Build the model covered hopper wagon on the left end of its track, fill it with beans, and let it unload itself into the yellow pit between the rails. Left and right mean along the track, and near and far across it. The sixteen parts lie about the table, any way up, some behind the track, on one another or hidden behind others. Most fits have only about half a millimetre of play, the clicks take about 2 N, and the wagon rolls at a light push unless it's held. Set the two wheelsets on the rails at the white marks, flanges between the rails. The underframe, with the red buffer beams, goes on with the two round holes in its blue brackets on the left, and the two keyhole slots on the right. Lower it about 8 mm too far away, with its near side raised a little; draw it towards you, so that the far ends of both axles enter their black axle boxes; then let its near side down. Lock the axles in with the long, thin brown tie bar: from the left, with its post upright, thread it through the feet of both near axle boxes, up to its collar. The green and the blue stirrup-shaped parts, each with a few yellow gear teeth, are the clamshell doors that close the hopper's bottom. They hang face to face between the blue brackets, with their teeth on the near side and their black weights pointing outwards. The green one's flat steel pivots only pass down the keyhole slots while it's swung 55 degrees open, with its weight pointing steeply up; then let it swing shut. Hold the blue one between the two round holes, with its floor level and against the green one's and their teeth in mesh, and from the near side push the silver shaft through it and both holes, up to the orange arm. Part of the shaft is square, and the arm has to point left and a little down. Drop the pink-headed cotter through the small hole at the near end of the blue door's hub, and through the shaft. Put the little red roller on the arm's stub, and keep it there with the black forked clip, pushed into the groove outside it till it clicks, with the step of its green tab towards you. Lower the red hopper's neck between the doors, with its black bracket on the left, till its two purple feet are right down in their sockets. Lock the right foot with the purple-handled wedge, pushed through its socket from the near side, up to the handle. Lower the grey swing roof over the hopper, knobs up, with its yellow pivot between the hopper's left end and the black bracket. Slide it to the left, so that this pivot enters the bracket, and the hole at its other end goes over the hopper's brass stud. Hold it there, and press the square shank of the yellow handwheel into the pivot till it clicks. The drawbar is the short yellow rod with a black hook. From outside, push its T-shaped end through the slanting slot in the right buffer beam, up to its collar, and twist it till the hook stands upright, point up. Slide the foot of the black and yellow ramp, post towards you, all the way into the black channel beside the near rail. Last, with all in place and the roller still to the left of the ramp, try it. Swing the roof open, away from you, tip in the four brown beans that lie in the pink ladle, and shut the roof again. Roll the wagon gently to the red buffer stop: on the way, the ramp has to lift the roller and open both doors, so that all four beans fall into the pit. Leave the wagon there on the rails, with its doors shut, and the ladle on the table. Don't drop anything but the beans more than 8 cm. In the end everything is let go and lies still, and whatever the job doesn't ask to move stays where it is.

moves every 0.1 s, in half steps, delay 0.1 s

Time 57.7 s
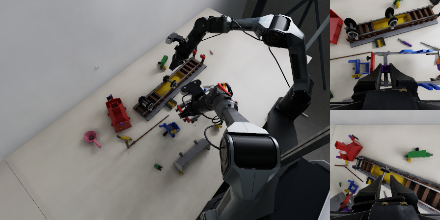C559 R504669414448584483532537587023 L524673361474588540585501553020

R494494521520470503500 L435476543507488503490
R494496521519472502500 L423482541502486501490
R494496521519472502500 L420488536496486502490
R493494522520472503500 L418490532493486499490
R498498516514480501500 L444498519493490499490
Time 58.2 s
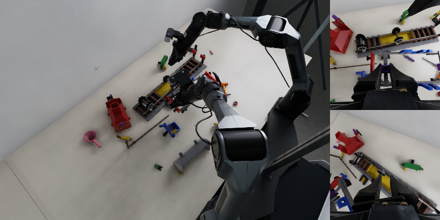C559 R502666418449584485512525596023 L511666369469585542580499560020

R498498516514480501500 L443498516493490499490
R496498517514478501500 L437496518491490498490
R494496521519474502500 L422492524491488498490
R493494522519472502500 L413490520493488497490
R493494522519472502500 L412492514494488495490
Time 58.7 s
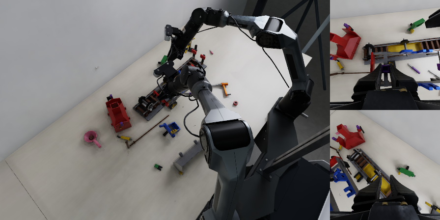C559 R500663421449585486497514599023 L498663375466587536574501567020

R494494521519474502500 L414494511492490494490
R497500513513482503500 L441500507494494495490
R497500513512482502500 L449508503494496495490
R496500515512482502500 L455514502494496495490
R496498515513482503500 L455514502495498496490
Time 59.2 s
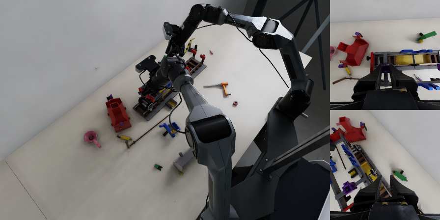C559 R499661424448585487481503598023 L484661377467589531569501572020

R497498513512484502500 L457514499495498496490
R497500510510486500500 L463512498
R498504509506490499500 L476512501
R501508506504494498500 L484516500498498499490
R502510504 L490522503
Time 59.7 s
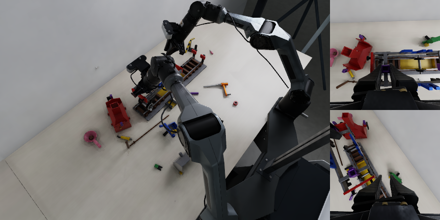C559 R498659426448585488473496596023 L477661377467590529568501573020

R500510503 L492526501
R500508503 L490528503
R499508502 L489528501
R500506500 L489526501
R500504500 L490522500
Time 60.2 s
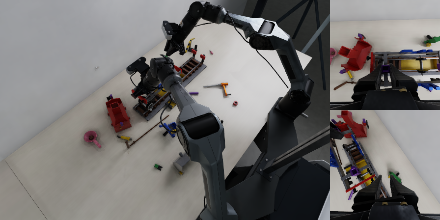C559 R498660426449585488472496596023 L477664377468590529568501573020

L492516501
L493514502
L493514502
L494512501
L494510501
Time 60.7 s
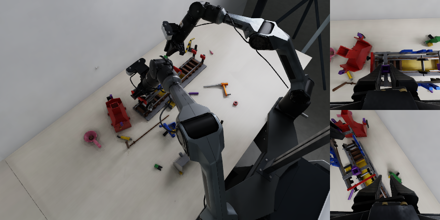C559 R498660426449585488472496596023 L476666378468590529568501573020

L496506499
L498504499
hold
hold
hold
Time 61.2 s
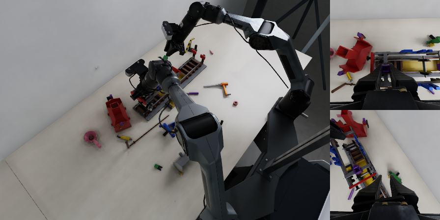C559 R498660426449585488472496596023 L476666377468590529568501574020

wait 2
L500506500
L500512500
L500512500
L500514500
L500514500498500499490
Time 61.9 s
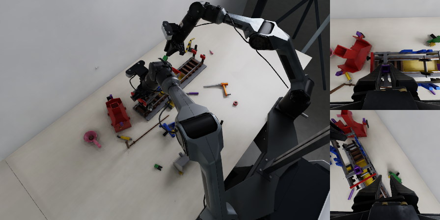C559 R498660426449585488472496596023 L476668377468590529568500574020

L500512500
L500514500
L499514502
L497512500
L496512502
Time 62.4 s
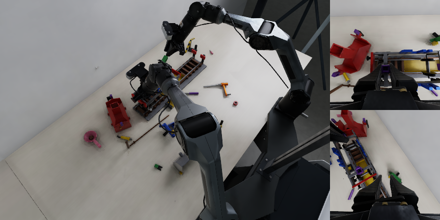C559 R498660426449585488472496596023 L476671377469591528568500574020

L495514503
L495510503
L496512502
L499512502
L500510500
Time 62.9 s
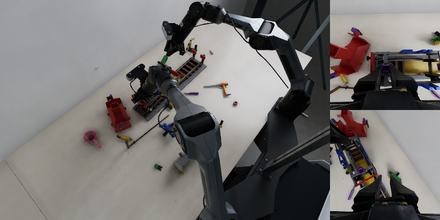C559 R498660426449585488472496596023 L476673378469591528568500574020

L500514500
L502514501
L502512501
L502508501
L502504501
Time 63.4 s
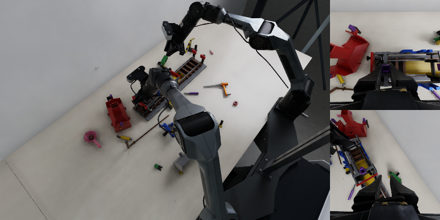C559 R498660426449585488472496596023 L476676378469591528567499574020

hold
hold
hold
hold
hold
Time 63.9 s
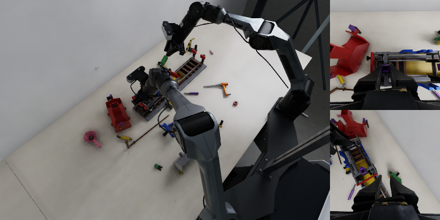C559 R498660426449585488472496596023 L476676378469591528567500574020

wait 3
L502500497
L507500495
L508500493
L508496493
L511496493
L512496492
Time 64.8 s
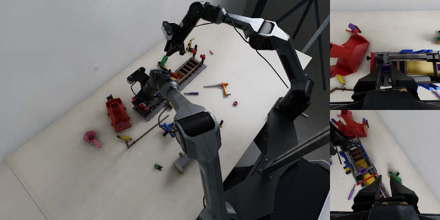C559 R498660426449585488472496596023 L476677377468590528567500574020

L509498492
L508496493
L508498493
L508498493
L508498493
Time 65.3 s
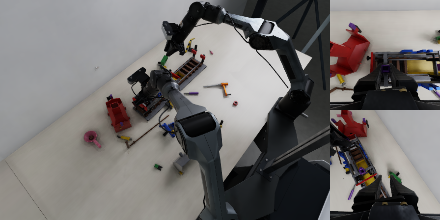C559 R498660426449585488472496596023 L476676377468590529567500574020

L507498495
L505498497
hold
hold
hold
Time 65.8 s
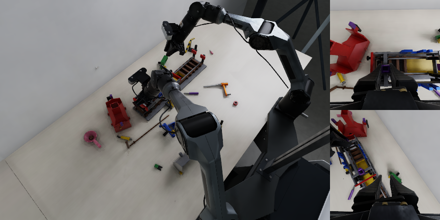C559 R498660426449585488472496596023 L477676376468590528567501574020

hold
L501500498503502502490
L502502497508502506490
L502504497508500509490
L503506500508500509490
L502506501505500507490
L498506503
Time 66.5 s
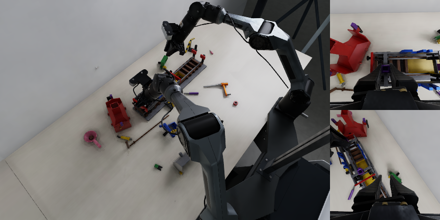C559 R498660426449585488472496596023 L477677375464587532567501574020

L498504503
L498504503
L498504503
L498504503
L498504503
L499504502
L499504502
hold
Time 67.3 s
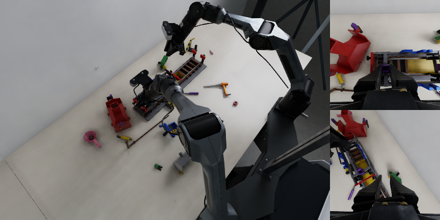C559 R498660426449585488472496596023 L477677375463587533567501574020

hold
hold
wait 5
L500502500500500500514
L500502500500500500514
L500502500500500500512
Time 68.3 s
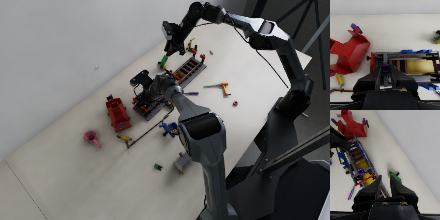C559 R498660426449585488472496596023 L477677377463586535568499574032

L499504494
L501506493
L501506493
L506498489
L513492487494500498500
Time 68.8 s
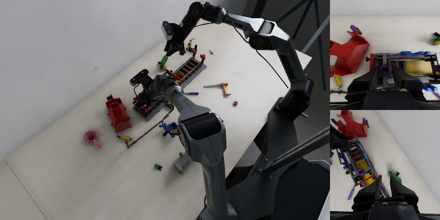C559 R498660426449585488472496596023 L477677376463586535567499574033

L518478484
L522462482
L526450480
L527446478
L520462485
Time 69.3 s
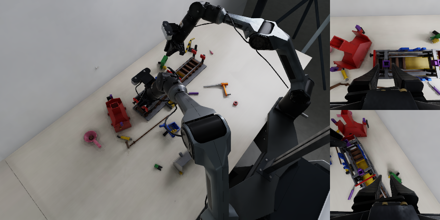C559 R498660426449585488472496596023 L480670373463587533567501574033

L513480493
L508494496
L508498496
L507498498
L507496498
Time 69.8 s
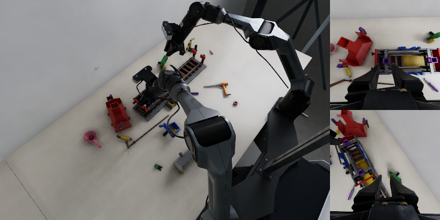C559 R498660426449585488472496596023 L481668372463587533567501574033

L506496499
L504496501
hold
hold
hold
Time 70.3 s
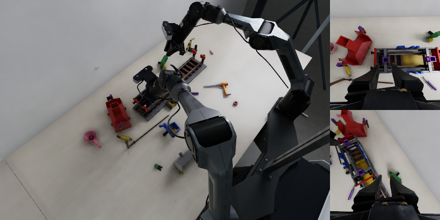C559 R498660426449585488472496596023 L482668372464587533567500574033

hold
L493500487505488491524
L484502475509474482524
L482504465511466473512
L474506462514462470500
L476506460514462470500
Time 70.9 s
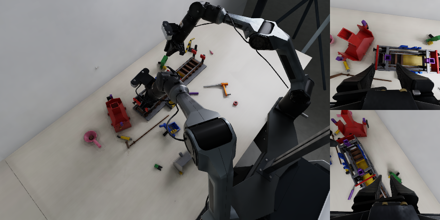C559 R498660426449585488472496596023 L481668368469590532556490582056

L479508463514462470500
L480506464514460470500
L479506465514460470500
L479504465515460471500
L479506463515462471500
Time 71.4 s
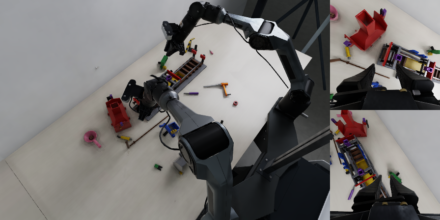C559 R498660426449585488472496596023 L478669360479592533530474592056

L479506463515462471500
L476504466515462471500
L478504467515460471500
L478504467514460470500
L479506465514460470500
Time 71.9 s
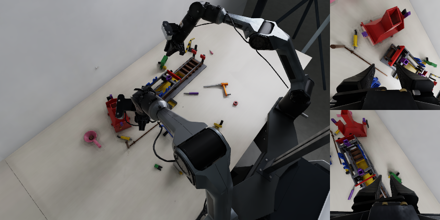C559 R498660426449585488472496596023 L475670353489593536499463593056

L479506463514462470500
L480506461512462472500
L482506462512462472500
L482506462511462470500
L482506462512462469500
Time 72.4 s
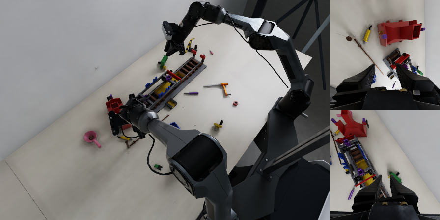C559 R498660426449585488472496596023 L471670346497590543469459585056

L483506461512462469500
L483506461512462469500
L484506462512462469500
L484506462512462469500
L484506462512462469500
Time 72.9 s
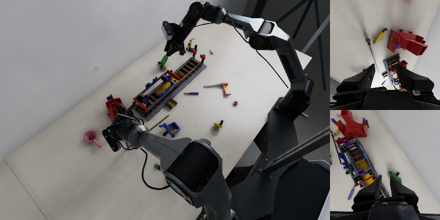C559 R498660426449585488472496596023 L468671338502586550440461570056

L484506462512460469500
L484506462513462467500
L484506462513462467500
L484506462513462467500
L486506460512462469500
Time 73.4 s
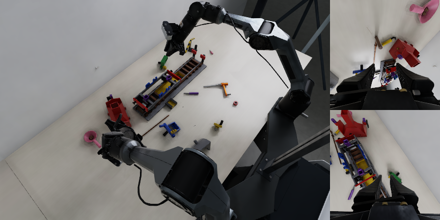C559 R498660426449585488472496596023 L464671331505581559418470548056

L487506462512462469500
L487506462513462467500
L487506464512464469500
L488504470511468473500
L490506474509474476500
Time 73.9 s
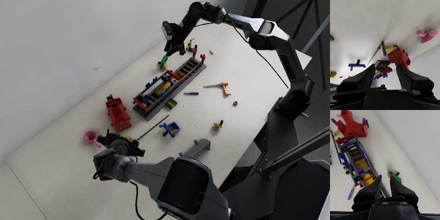C559 R498660426449585488472496596023 L461672324504575566404484525056

L495506483507482482500
L497506485505486484500
L498508483505484484500
L498508480507482482500
L496510479507482482500
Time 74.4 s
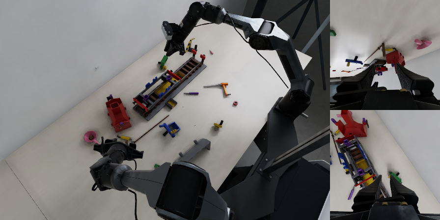C559 R498660426449585488472496596023 L460672321503572569401491513056

L497508485505484484500
L499506489503490487500
L502508494503494490500
L504508495502496491500
L502508497501498493500
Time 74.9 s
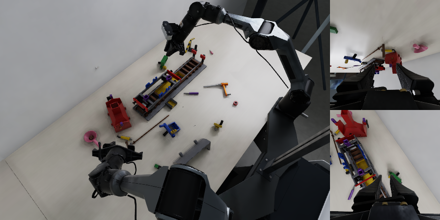C559 R498660426449585488472496596023 L459672319502570571400495507056

L502508497499498494500
L502508497
L502508497
L501506498
L501504498
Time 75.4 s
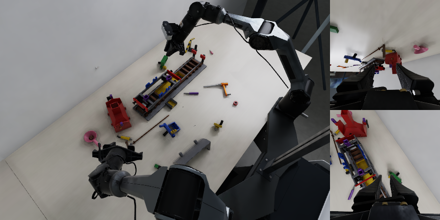C559 R498660426449585488472496596023 L459672319503570571400497506056

hold
hold
hold
L501516508502500501472
L503530518502500501472
L504540524502500504484
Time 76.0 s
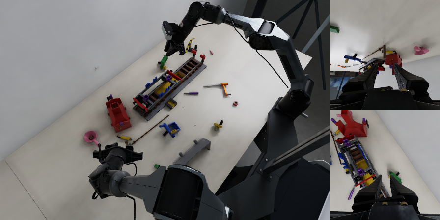C559 R498660426449585488472496596023 L460675319503570572400499505030

L500540523
L498528519
L498522519
L497518520
L497516520
